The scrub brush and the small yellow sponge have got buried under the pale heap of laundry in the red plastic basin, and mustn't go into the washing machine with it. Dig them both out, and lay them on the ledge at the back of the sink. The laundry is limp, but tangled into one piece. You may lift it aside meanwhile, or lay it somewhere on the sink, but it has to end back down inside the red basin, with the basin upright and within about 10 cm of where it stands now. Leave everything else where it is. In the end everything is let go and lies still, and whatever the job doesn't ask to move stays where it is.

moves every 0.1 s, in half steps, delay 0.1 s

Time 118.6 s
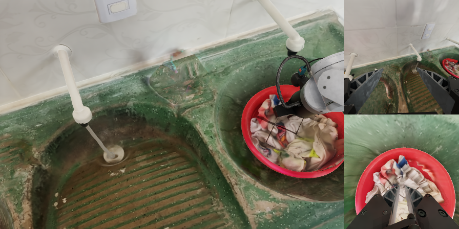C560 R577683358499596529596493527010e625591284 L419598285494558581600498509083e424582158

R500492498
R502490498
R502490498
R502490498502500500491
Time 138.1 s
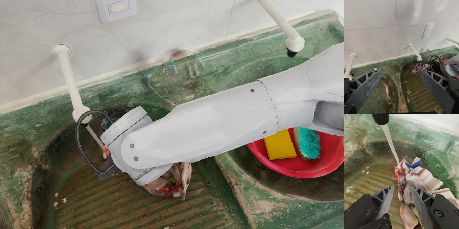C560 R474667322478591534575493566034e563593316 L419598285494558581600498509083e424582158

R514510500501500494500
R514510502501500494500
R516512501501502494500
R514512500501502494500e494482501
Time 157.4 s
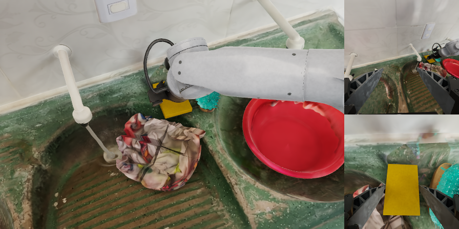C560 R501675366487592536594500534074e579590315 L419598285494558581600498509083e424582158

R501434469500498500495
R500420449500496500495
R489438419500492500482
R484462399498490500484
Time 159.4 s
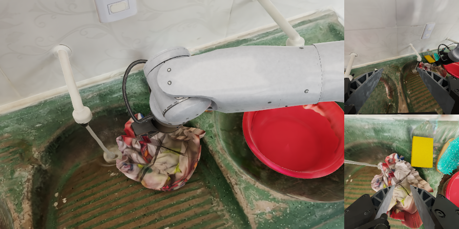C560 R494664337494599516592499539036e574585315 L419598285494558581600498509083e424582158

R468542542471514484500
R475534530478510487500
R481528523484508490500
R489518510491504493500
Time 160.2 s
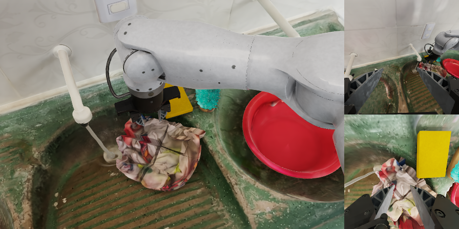C560 R488670344505600498595496531036e557589316 L419598285494558581600498509083e424582158

R504504499
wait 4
R500504500
R502508498
R502510498
R500506500
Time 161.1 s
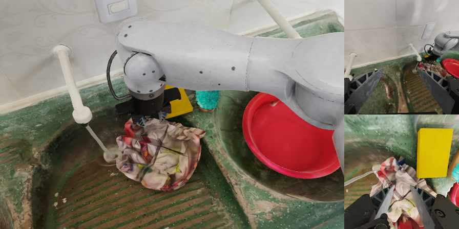C560 R489672344505600498595496532036e557590316 L419598285494558581600498509083e424582158

R500506500
R500508500e506518499
R502512500e506520499
R500508498
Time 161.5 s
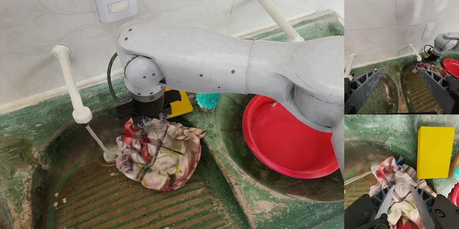C560 R489674344505600498595496532036e557591316 L419598285494558581600498509083e424582158

R500506500
R498506500
R500508498
R500506498
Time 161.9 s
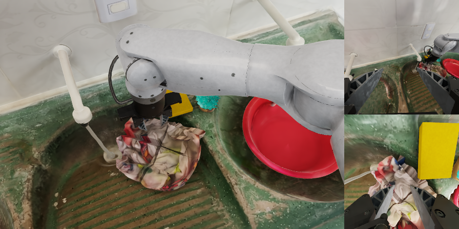C560 R489675343505600498595496532036e557593316 L419598285494558581600498509083e424582158

R500506498
R500510498
R500512498
R500500500
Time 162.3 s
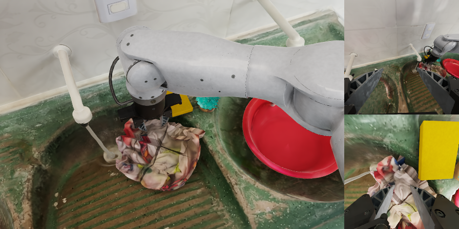C560 R489676344505600498595496532036e557593316 L419598285494558581600498509083e424582158

R500500500
hold
hold
R500502500500500500464
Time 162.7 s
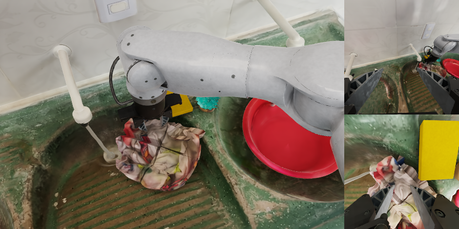C560 R489676344505600498595496531036e557593316 L419598285494558581600498509083e424582158

R500502500500500500464
R500502498500500500479
R502502500502500500490
R502500502502500500490
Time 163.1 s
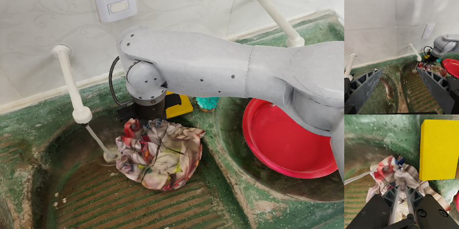C560 R489676343505600498595496532010e557593316 L419598285494558581600498509083e424582158

R502500502500500500490
hold
hold
hold
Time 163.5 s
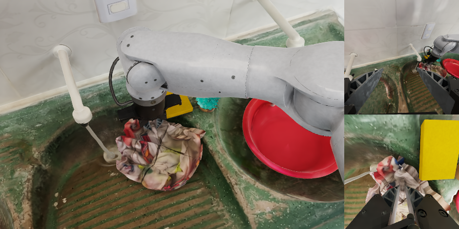C560 R489676343504600498595496532010e557593316 L419598285494558581600498509083e424582158

hold
hold
hold
hold
R497492494504500501491
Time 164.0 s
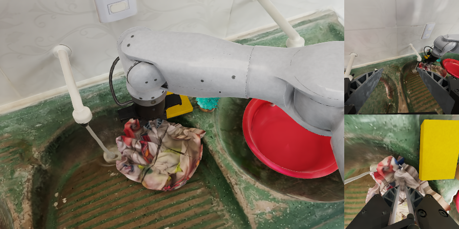C560 R489676343504600498595496532010e558593316 L419598285494558581600498509083e424582158

R496484486509498503491
R495478483509498505491
R493476481509498505491
R493472479509498505491
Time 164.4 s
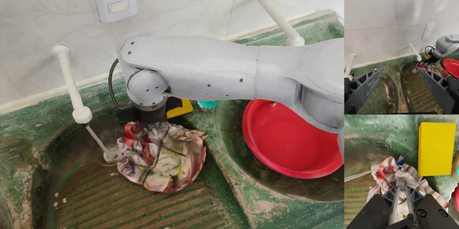C560 R489673341503600505595495531010e561591316 L419598285494558581600498509083e424582158

R492470477511498506491
R492468477511498506491
R492466475511498506491
R491464479513498506491
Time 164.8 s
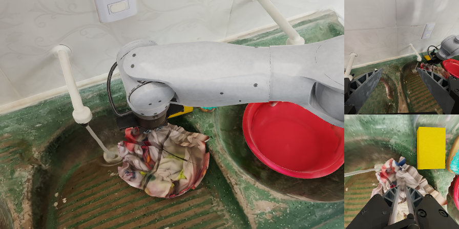C560 R489668337501599514595495531010e565589316 L419598285494558581600498509083e424582158

R491464481513498506491
R492476489507498505491
R493488495
R494492499
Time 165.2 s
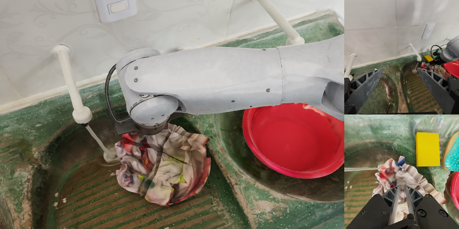C560 R489665335499598519595495532010e567587316 L419598285494558581600498509083e424582158

R492492499
R492492499
R492492499
R494494499
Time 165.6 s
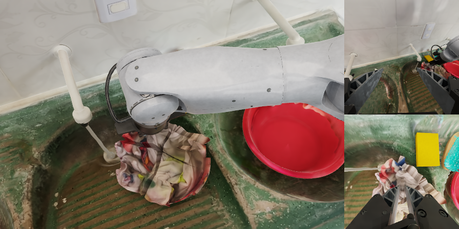C560 R489664335498598519595496532010e567587316 L419598285494558581600498509083e424582158

R496496499
R496498499
hold
hold
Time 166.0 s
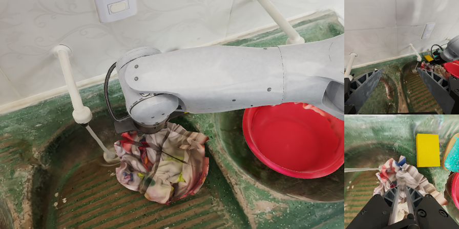C560 R488664335498598519595496532010e568586316 L419598285494558581600498509083e424582158

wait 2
R505484493505498505491
R510468484510498513491
R515458481512498514491
R518458483514496514491
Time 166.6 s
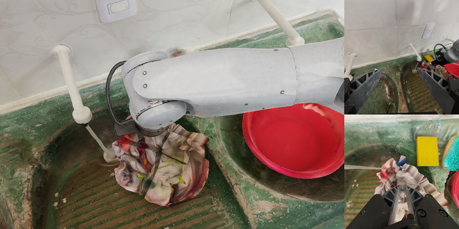C560 R489659332491597524594500533010e573584316 L419598285494558581600498509083e424582158

R518458485514496514491e547468490
R520458485512498514491e547466488
R527456490512498512491
R529456491512498512491
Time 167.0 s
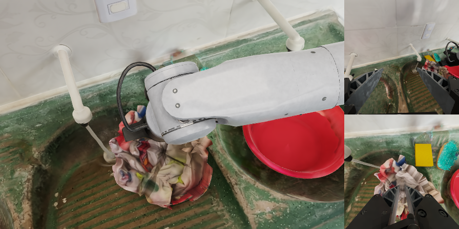C560 R492650328480592533593507537010e583580314 L419598285494558581600498509083e424582158

R533454493512498512491
R538450494512498514491
R544452499510498515491
R549454504508500513491
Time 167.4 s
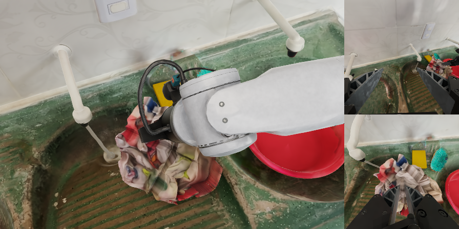C560 R499641326471587539591513540010e596578309 L419598285494558581600498509083e424582158

R556460509508502509491e576490453
R558466511507502507491e575494449
R574474519505504505491
R587482525505506503491
